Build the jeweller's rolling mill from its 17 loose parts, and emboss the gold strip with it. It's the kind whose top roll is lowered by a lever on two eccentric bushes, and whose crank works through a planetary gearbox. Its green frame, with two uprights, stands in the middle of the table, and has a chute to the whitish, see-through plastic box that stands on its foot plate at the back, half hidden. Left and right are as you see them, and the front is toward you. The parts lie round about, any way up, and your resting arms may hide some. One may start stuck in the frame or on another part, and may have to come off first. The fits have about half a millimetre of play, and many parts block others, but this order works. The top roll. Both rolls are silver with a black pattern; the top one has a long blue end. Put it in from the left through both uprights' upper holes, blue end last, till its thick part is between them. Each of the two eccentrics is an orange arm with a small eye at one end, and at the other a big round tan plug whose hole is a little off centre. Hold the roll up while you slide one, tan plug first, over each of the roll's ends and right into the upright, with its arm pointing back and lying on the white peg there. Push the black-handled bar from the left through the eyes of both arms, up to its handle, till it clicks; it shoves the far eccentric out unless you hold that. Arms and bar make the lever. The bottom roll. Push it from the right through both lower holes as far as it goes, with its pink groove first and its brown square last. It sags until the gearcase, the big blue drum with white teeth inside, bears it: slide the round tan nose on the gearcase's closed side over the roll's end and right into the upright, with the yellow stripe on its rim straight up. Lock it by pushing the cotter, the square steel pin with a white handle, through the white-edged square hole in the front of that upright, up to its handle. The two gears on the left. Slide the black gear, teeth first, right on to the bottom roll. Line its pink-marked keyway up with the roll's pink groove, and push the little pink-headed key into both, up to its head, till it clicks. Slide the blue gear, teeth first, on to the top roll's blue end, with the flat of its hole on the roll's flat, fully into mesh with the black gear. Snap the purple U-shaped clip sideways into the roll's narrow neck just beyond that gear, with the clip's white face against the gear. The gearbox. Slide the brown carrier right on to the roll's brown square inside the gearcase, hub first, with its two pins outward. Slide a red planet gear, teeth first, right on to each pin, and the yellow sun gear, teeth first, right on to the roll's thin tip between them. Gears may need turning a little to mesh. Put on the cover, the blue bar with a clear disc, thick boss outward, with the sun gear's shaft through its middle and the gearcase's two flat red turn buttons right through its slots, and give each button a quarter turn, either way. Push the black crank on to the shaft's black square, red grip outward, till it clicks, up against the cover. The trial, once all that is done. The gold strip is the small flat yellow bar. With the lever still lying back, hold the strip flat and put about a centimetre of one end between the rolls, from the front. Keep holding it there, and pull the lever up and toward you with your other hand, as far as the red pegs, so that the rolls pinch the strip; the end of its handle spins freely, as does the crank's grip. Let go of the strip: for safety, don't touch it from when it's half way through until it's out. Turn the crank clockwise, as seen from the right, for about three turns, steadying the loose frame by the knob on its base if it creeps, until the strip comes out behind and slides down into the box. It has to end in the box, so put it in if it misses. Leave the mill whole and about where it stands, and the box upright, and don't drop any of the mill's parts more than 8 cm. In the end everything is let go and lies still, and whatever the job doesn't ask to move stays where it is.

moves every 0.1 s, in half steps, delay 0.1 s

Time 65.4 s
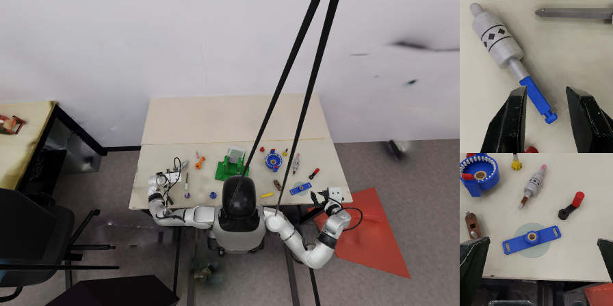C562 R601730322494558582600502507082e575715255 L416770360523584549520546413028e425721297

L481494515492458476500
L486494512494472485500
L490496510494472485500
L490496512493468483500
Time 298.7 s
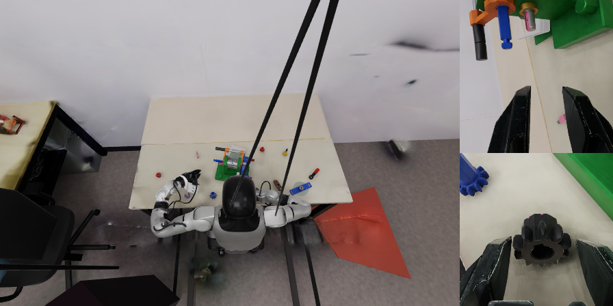C562 R505778338424557532555531578048e579735306 L458748357566543562480589460023e425722285

hold
hold
R513488498 L524512492486506498531
R526478492 L548526482470510497531
R535470486 L567536475461514493519
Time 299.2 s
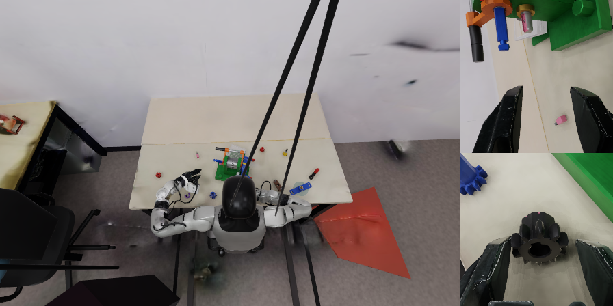C562 R508777338425558532556530577048e580732305 L461750356567547557478586454050e424721287

R531466483 L572540472457514493500
R542468505500502510500 L564538472461512493500
R552468527501506516500 L555536473465510494500
R562472543501508520500 L549532476466510494500
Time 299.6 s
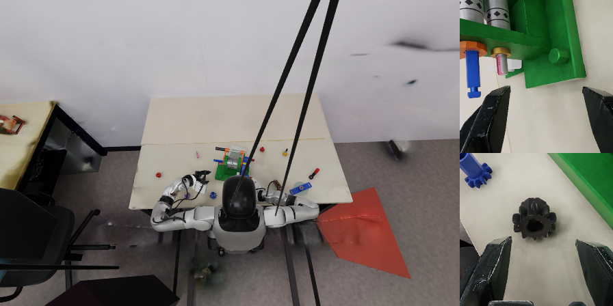C562 R515772337423555532555533577048e585725301 L472755352573556541477575438053e424719292

R569474548504508515500 L546530477468510497500
R569472546504506511500 L549532476468510497500
R571472547505506507500 L549532474468510497500
R572472543507504497500 L549530474468510497500
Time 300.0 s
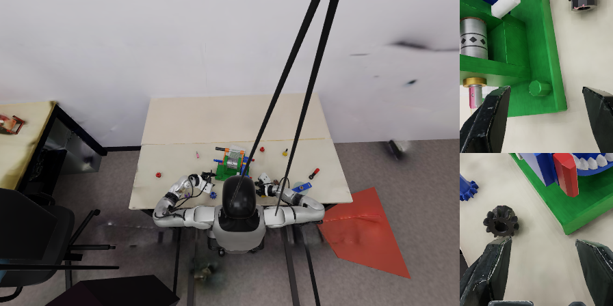C562 R525769343420549534555536575048e587719299 L479759349575560528474566429053e425722296

R576470541508502487500 L549532474466510496500
R573470539509500483500 L547530474468510497500
R566460540504502490500 L547528474470512497500
R564456539496506497500 L545528475470512497500
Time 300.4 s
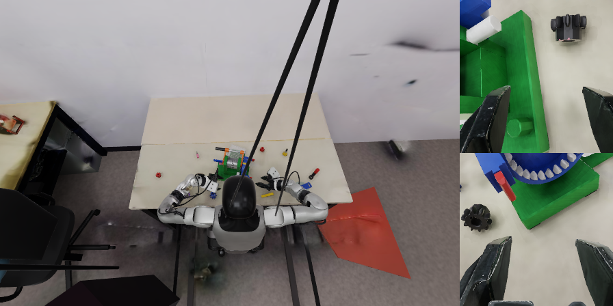C562 R538763350423552536556530577048e588711299 L488764345578562511471551419053e428728302

R561454537494508501500 L542526479472510497500
R548464530496508501500 L529520485478506498500
R534466524500504500500 L525516486484506499500
R527464521503500496500 L524512488486506500500
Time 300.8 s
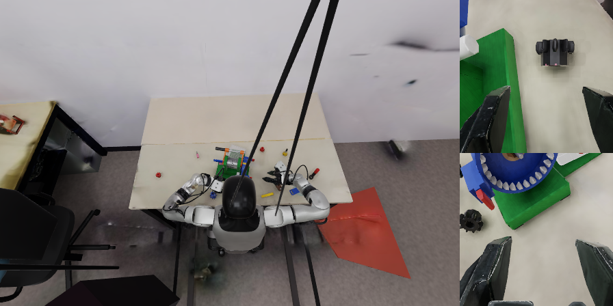C562 R545758353422553535557534575048e588707299 L493768342579562499468540414053e431732306

R525462520503498494500 L526510490486506498500
R523466518503498494500 L522510492488506498500
R522472516 L520508491490506498500
R520476516 L515506492492504499500
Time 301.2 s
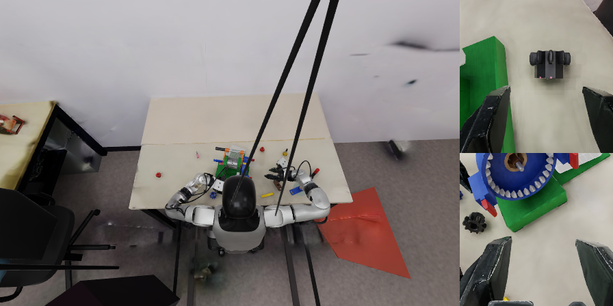C562 R547753355422553532555533577048e587706300 L496770341579561493466534412053e433735308

R518476515503500494500 L515504492494504499500
R517476517505500495500 L517502495494504499500
R520476516505500495500 L517502495494506499500
R518482513 L515502496496504499500
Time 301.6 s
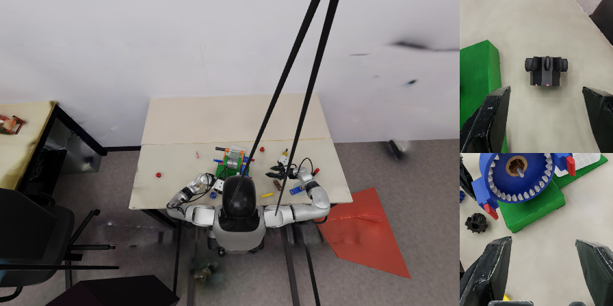C562 R548750356422554531553533578048e587705300 L498771340579560489465530411053e434736309

R514484513 L511500496
R512488512505504497500 L509498497
R512488510505504497500 L509496497
R512490510505504497500 L509496497
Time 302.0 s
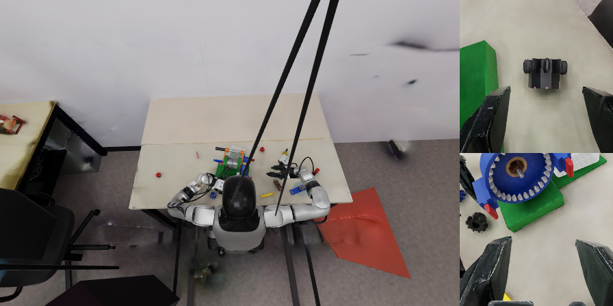C562 R549750356422554530553533578048e587705301 L498772339579561489465529411053e434736309

R510490510505504497500 L508496499
R510490510 L508496499
R510490512 L509496497
R510490512505504497500 L509496497
R510490510 L508496499
R510490510 L508496499
R510490512 L508496499
R510490512 L508496499
R510490510 L507496497
R510490510 L504496499
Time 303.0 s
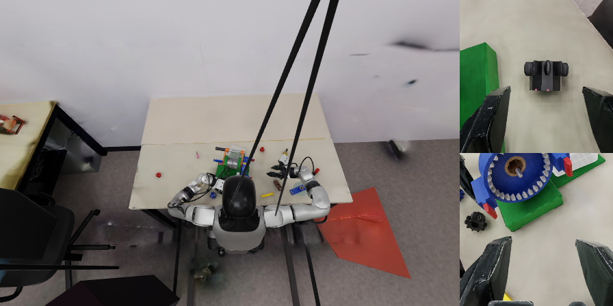C562 R549750356422555531554532578048e587705301 L499771339579560488465529411053e434736309

R510490510 L504498499
R510490510 L502498498
R510490510 L502498498
R510490510 L502498498
R510490510 L502498498
R507492509
R505494507
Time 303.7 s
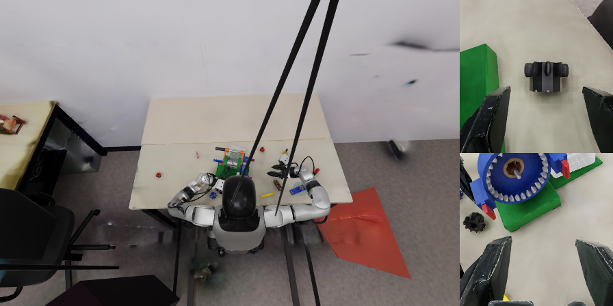C562 R550749357423555532554531578048e587704300 L499771339579560488465529411053e435736310

R503496505
R504498503
R502498502
R502498502
L513510498
L523518496
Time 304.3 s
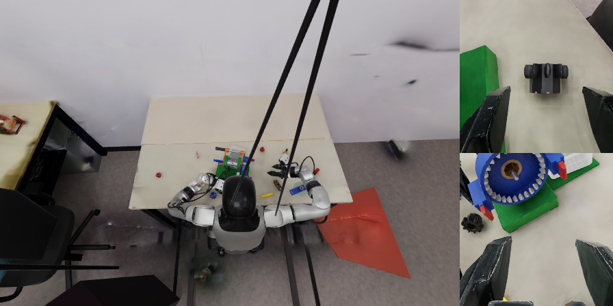C562 R550749357423555532555530578048e587704300 L500771339579560488464530412053e435737310

L525522496502500502500
L512518500
L510516500
L512514500
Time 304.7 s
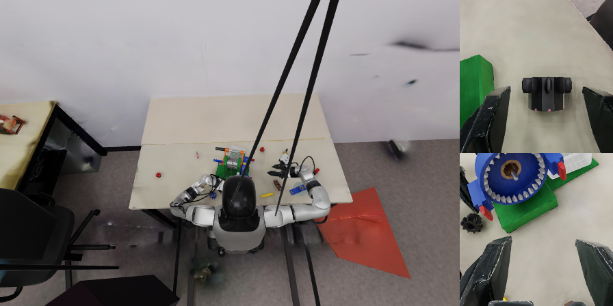C562 R550749358423555533555530578048e587704300 L503774338579560488463530412053e437739310

L512514500
L510514500502498502500
L510514500
L510514500
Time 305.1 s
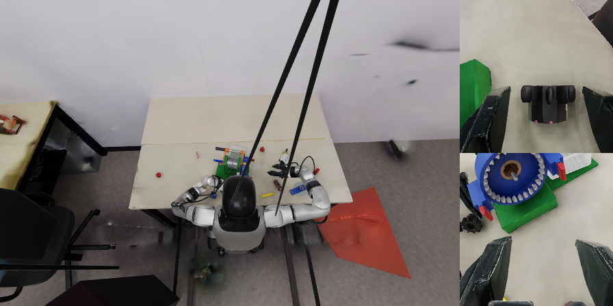C562 R550748358423555533555530578048e587704300 L506776338579561488463531412053e438740311

L508512499
L504508501500498502460
L502504502500498502460
L500502502500498502461
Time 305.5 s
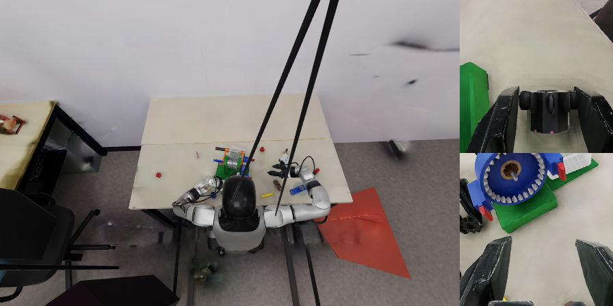C562 R550748358423555533555530578048e587704300 L507777338578561488463531413039e439741311

L500502500500500500462
L500502500500500500462
L500502500500500500462
hold
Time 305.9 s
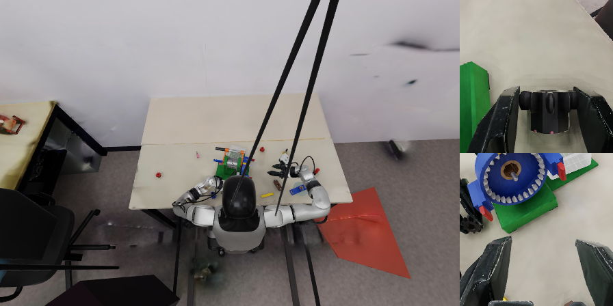C562 R550748358423555533555530578048e587704300 L507777338578561489463531413039e439741311

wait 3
L500488498
L500474498
L500462498
L502454500501502496490
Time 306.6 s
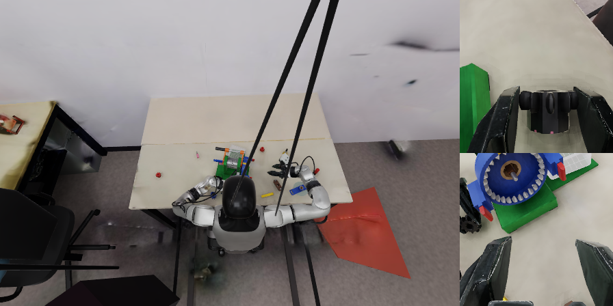C562 R550748358423555533555530578048e587704300 L507774338578562489463531413039e438740311

L473458504502500498490
L446462509506498501490
L429462510508498501490
L431460513510498500490
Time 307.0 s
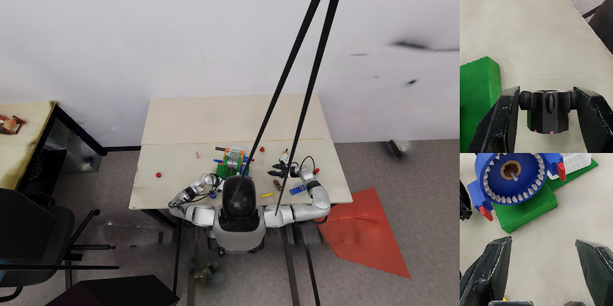C562 R550748358423555533555530578048e587704300 L499769339577564491463532413039e434735309

L430458518512498500490
L429458522512498500490
L431458535514496502490
L436458544513494504490
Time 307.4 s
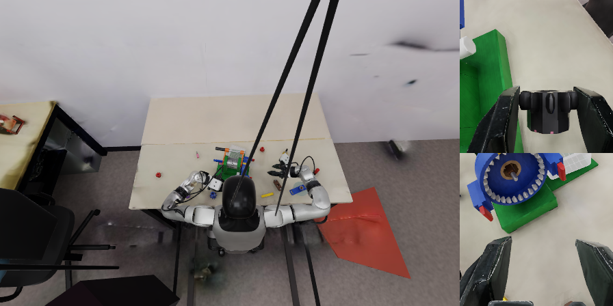C562 R550748358423555533555530578048e587704300 L487763342575566496463537415039e429729306

L441460551513492504490
L445464560515490507490
L446468566515484507490
L448470568515482509490
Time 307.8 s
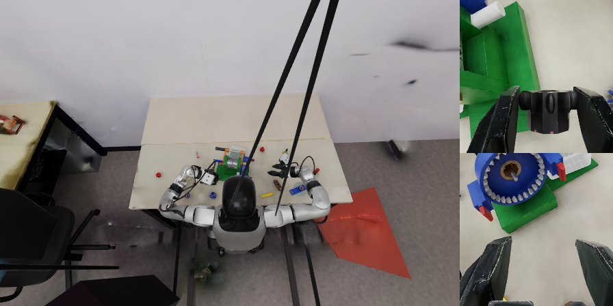C562 R550748358423555533555530578048e587704300 L478757352573568505465543417039e428725307

L463484577515474509490
L478496581515470509490
L491504567509474506490
L502508549505480507490
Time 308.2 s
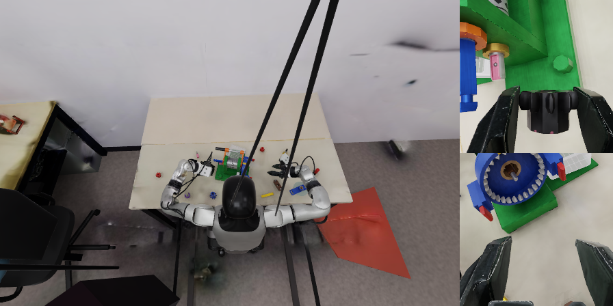C562 R550748358423555533555530578048e587704300 L474756364568570520475548416039e430725311

L512508539503486505490
L517506533503488505490
L516504527502490502490
L513498529504490501490
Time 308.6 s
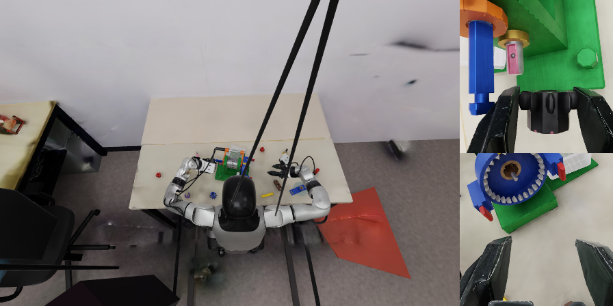C562 R550748358423555533555530578048e587704300 L476759368564574522477546414039e432727315

L515490531508492499490
L516486535511492496490
L521480532513494494490
L524476528513496494490
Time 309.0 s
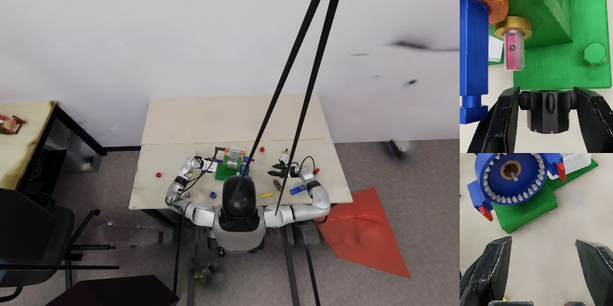C562 R550748358423555533555530578048e587704300 L477762370561576524480544412039e433728316

L526474527513498494490
L525472522513502494490
L523470518514504492490
L522470512512506492490
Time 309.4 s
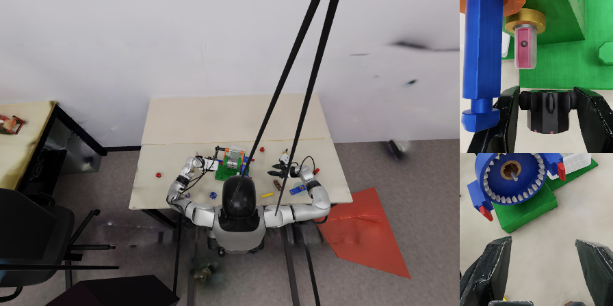C562 R550748358423555533555530578048e587704300 L477763373559576527484544412039e434728317

L521470510512506492490
L521470510511506494490
L521470510511506494490
L521472510511506494490
L521472508511508494490
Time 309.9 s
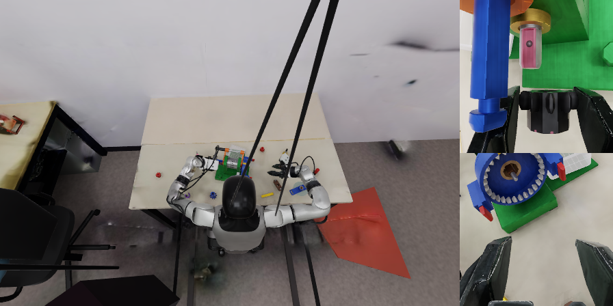C562 R550748358423555533555530578048e587704300 L477762373559576528484544412039e434728318

L521472508511508494490
L511480506501506496490
L503486505490504498490
L495494503480502501490
L488502500475498502490
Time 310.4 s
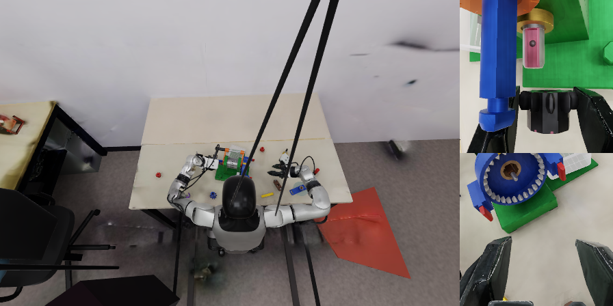C562 R550748358423555533555530578048e587704300 L477762374559578522482539410039e436727320

L491494503473500504490
L497482506471502501490
L507476505474502500490
L508482501478500498490
